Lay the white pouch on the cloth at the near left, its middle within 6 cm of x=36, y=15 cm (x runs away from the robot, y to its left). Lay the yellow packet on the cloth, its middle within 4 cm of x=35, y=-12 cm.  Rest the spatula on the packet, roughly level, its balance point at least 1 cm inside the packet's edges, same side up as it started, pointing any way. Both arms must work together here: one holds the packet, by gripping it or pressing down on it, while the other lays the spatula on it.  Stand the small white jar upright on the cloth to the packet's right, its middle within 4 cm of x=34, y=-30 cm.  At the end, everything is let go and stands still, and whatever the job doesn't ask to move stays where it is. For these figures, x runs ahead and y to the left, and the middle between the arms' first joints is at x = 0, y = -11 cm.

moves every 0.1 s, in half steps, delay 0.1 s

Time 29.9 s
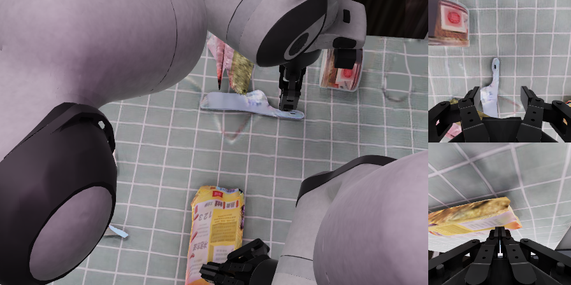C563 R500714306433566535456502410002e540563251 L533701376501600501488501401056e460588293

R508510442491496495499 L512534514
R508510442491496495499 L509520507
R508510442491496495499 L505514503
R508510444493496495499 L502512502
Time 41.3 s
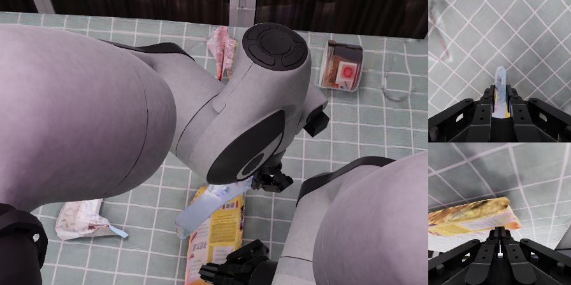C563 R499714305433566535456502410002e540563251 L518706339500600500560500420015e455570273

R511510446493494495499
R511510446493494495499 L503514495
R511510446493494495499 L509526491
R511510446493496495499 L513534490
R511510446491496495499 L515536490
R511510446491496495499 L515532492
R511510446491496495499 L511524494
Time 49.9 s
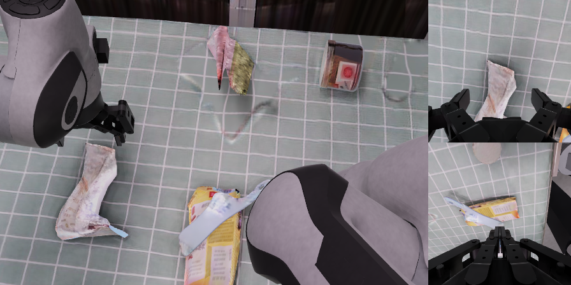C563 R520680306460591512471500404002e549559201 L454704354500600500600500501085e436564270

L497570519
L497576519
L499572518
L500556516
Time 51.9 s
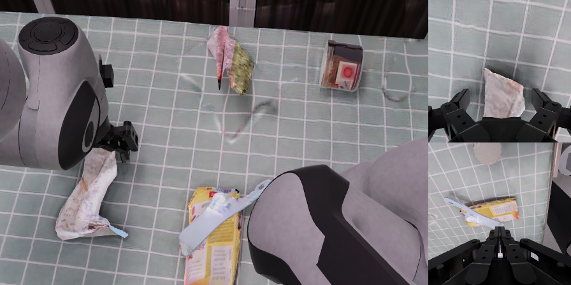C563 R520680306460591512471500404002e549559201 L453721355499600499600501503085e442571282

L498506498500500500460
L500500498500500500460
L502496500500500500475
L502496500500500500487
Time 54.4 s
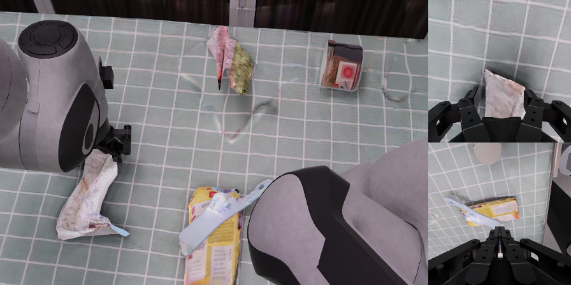C563 R520680306460591513471501404002e549559200 L453722355500600500600500503056e442571282

L445450455
L429462441
L420476434
L420492434
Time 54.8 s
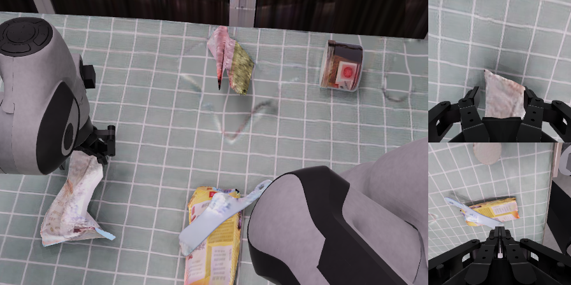C563 R520680306460591513471501404002e549559200 L447716350500600499600500505056e438567277

L423502442
L443514468
L460526487504504501490
L478528499504504501490
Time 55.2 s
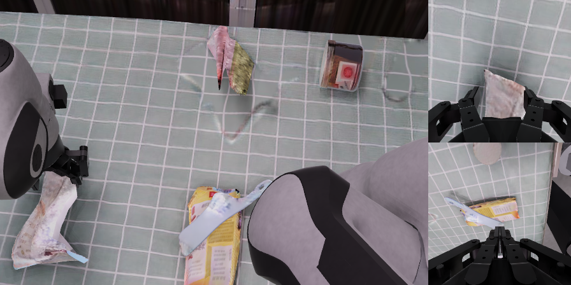C563 R520680306460591513471501404002e549559200 L438716342500600498600500505056e434564272

L486530502
L492534501
L492536497
L490532499
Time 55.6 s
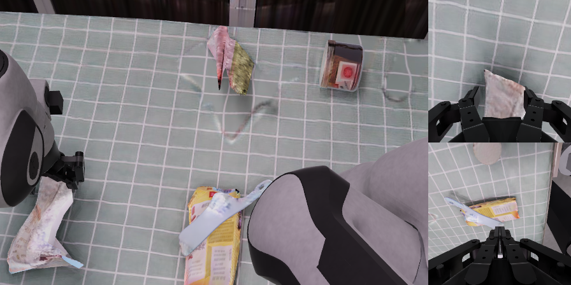C563 R520680306460591513471501404002e549559200 L437718341500600499600500504056e434565273

L488526502
L489520506
L491516507
L491516507
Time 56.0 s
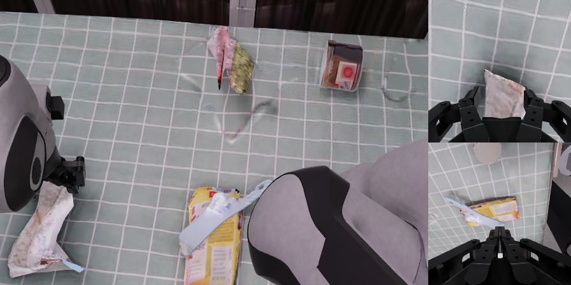C563 R520680306460591513471501404002e549559200 L437720340500600499600500504056e435565275

L493516505
L495514505500502500530
L497508505500500500530
L501502504500500500530
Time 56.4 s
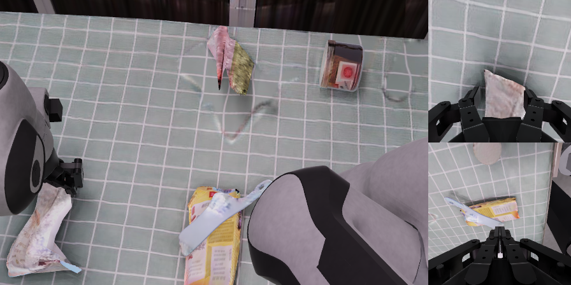C563 R520680306460591513471501404002e549559200 L435722340500600500600500503061e435566276

L503498506500500500518
L503496506500500500505
L503496504
hold
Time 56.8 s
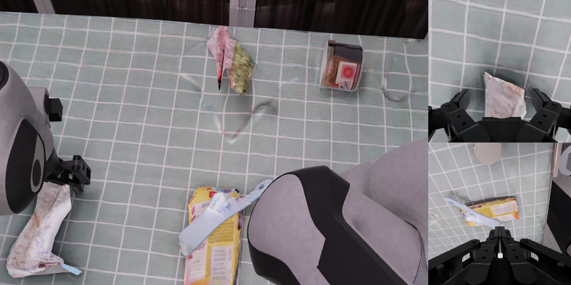C563 R520680306460591513471501404002e549559200 L435722341500600500600500503085e435567277

hold
hold
L501500496
hold
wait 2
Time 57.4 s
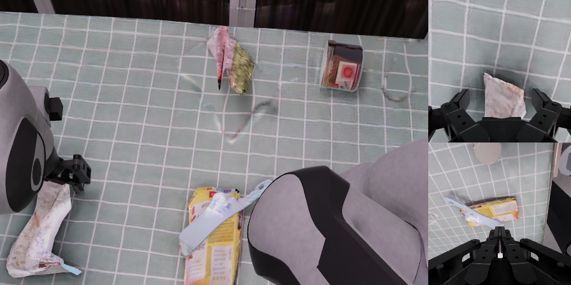C563 R520680306460591513471501404002e549559200 L436722341500600500600500503085e435567277

hold
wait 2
L500472500
L500444500
L496410501
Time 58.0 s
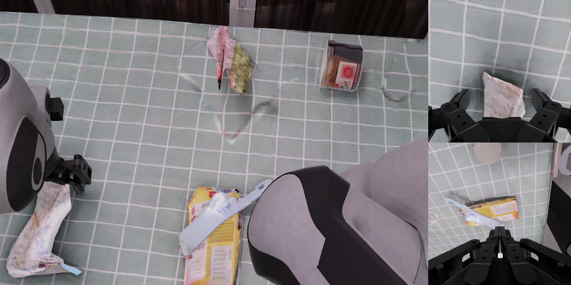C563 R520680306460591513471501404002e549559200 L436721341500600499600500503085e434566276

L496382501
L488364500
L482358499
L475372497
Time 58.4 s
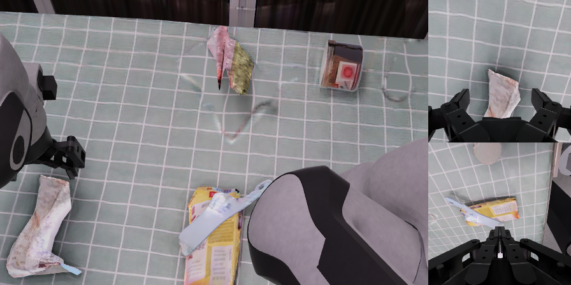C563 R520680306460591513471501404002e549559200 L435708343499600498600501502085e430561266

L473388498
L475420495
L477444495
L479470495
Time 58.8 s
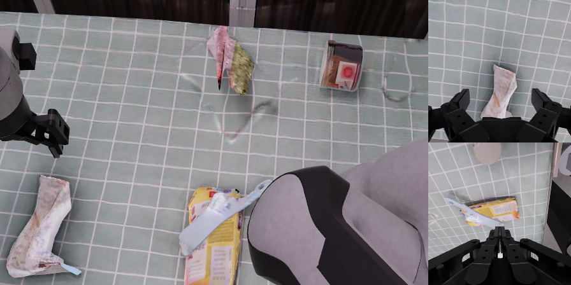C563 R520680306460591513471501404002e549559200 L433692344501600499600499502085e423558252

L483486494
L483494494
L485494494
L485494494
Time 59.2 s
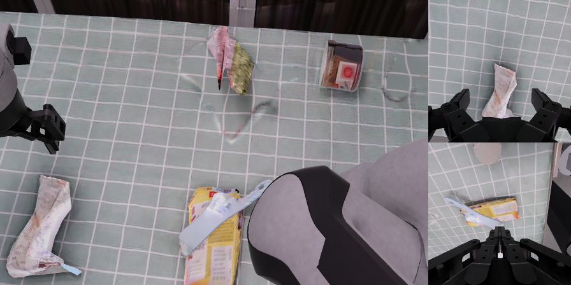C563 R520680306460591513471501404002e549559200 L433690344502600499600498502085e422557250

L485494494
L487494494
L493494495
L499496494
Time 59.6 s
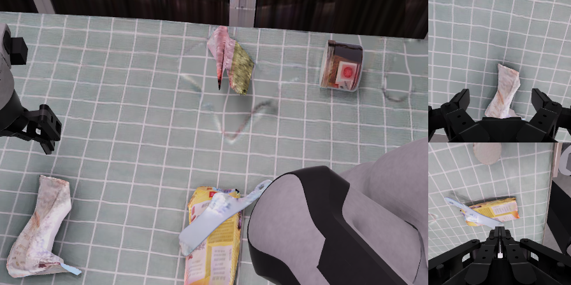C563 R520680306460591513471501404002e549559200 L431689344500600499600500503085e422557249

L503498494
L505500493
L503502495
hold
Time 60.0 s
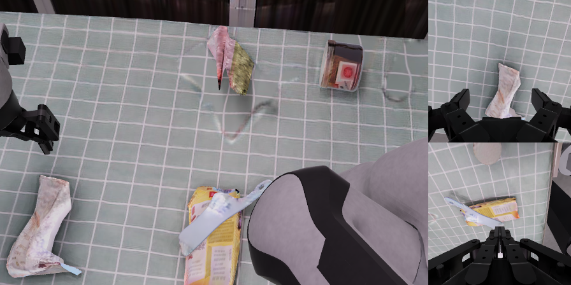C563 R520680306460591513471501404002e549559200 L431689343500600500600500503085e422557248

hold
hold
hold
R498500500500500500540
R498500500500500500540
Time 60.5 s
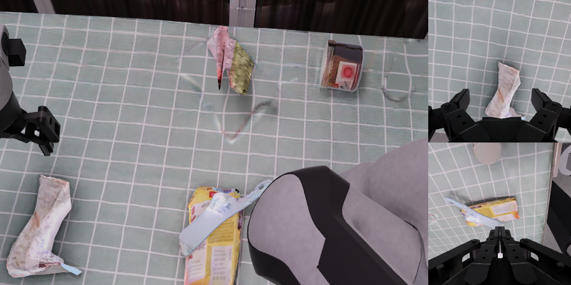C563 R520680306460591513471500404002e549559200 L431689343500600499600500503085e422557248

R498500500500500500540
R500500500500500500540
R500500500500500500540
R500500500500500500540
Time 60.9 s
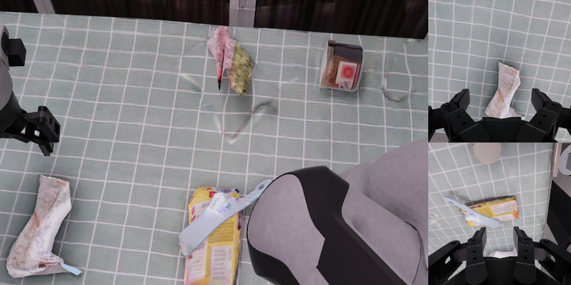C563 R520680306460591513471500404045e549559200 L431689343500600499600500503085e422557248

R500500500500500500535
R500500500500500500523
R500500500500500500511
hold
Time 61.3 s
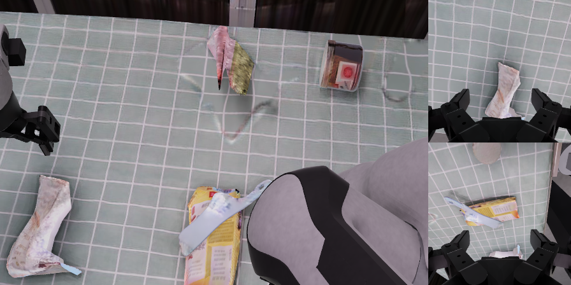C563 R520680306460591513471500404085e549559200 L431689343500600500600500503085e422557248

hold
hold
hold
hold
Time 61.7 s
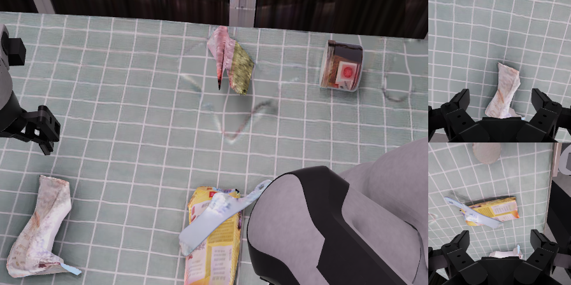C563 R520680306460591513471500404085e549559200 L431689343500600500600500503085e422557248

hold
hold
hold
hold
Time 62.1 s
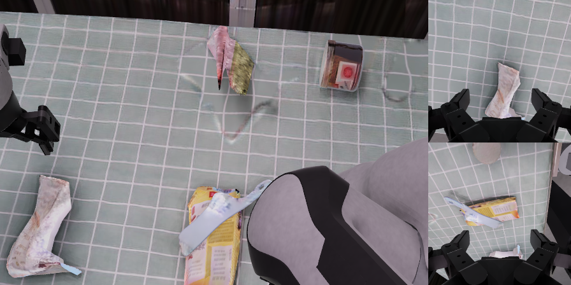C563 R520680306460591513471500404085e549559200 L431689343500600500600500503085e422557248

hold
hold
hold
hold
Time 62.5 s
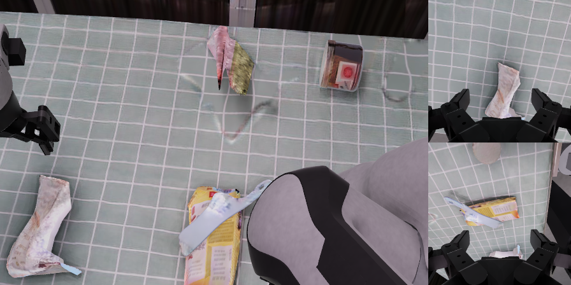C563 R520680306460591513471500404085e549559200 L431689343500600500600500503085e422557248

done
